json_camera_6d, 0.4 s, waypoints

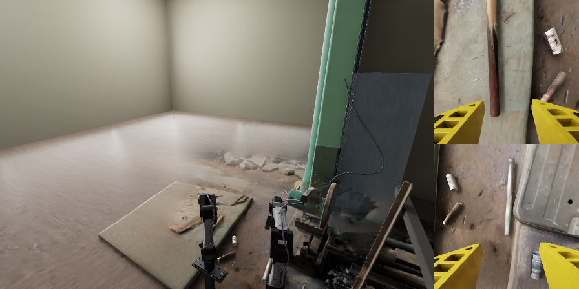R 342 508 1353, 9 74 67, 94 16 -31, 61. L -49 560 1643, 18 79 59, 90 12 -42, 51. Camera 1262, 0 -95 -31
{"right": {"position": [0.342, 0.508, 1.353], "rotation": [0.336, -0.657, 0.675, 0.938, 0.164, -0.306], "gripper": 0.061}, "left": {"position": [-0.049, 0.560, 1.643], "rotation": [0.404, -0.601, 0.690, 0.898, 0.116, -0.425], "gripper": 0.051}}

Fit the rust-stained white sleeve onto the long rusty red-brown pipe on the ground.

{"right": {"position": [0.305, 0.520, 1.426], "rotation": [0.320, -0.660, 0.680, 0.945, 0.174, -0.275], "gripper": 0.060}, "left": {"position": [-0.074, 0.599, 1.682], "rotation": [0.401, -0.605, 0.688, 0.900, 0.120, -0.419], "gripper": 0.051}}
